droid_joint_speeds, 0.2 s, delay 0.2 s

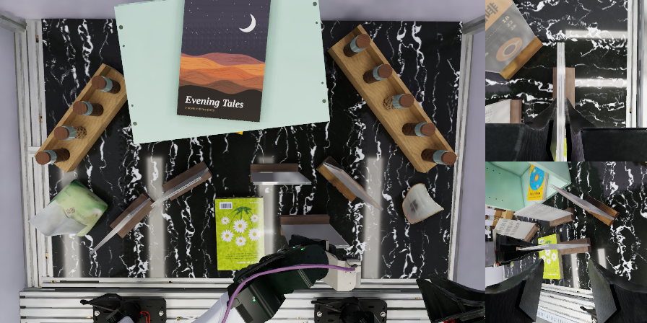R joints -53 68 82 -81 -57 -16, 222 -365 321, 80 34 -50, -8 -76 -65, 51. L joints -56 119 112 -40 25 23, 255 -172 202, 0 -76 -65, -100 -1 1, 6. Camera 516 4 1006, -10 -1 -100, 1 -100 1

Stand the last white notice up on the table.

[0.00, 0.00, 0.00, 0.00, 0.00, 0.00, 0.40, 0.00, -0.02, -0.17, 0.14, 0.00, 0.00, 1.00]
